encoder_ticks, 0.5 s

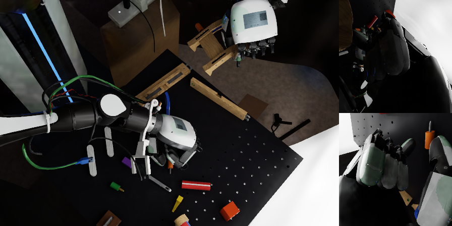R joints -24 -87 66 -87 -27 -10, 473 -8 32, 0 0 -100, -74 -67 0, 24, tips 39 96 69, 39 47 74, 24 75 5, 40 72 -8, 55 70 -20. L joints -6 -34 61 -27 35 99, 429 256 191, -22 -33 -92, 85 -53 -2, 14, tips 17 -92 80, 18 -50 80, 14 -73 18, 31 -73 7, 48 -74 -3. Camera 647 -201 913, -28 30 -91, 73 68 0
1779,1056,2796,1063,1743,1938,24,39,96,69,39,47,74,24,75,5,40,72,-8,55,70,-20,1981,1665,2746,1745,2448,3172,14,17,-92,80,18,-50,80,14,-73,18,31,-73,7,48,-74,-3

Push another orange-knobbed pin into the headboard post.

1779,1056,2796,1063,1743,1938,30,39,96,69,39,48,74,24,75,5,40,72,-8,55,70,-20,2047,1630,2778,1724,2399,3161,0,17,-93,80,18,-50,80,14,-73,18,31,-73,7,48,-74,-3
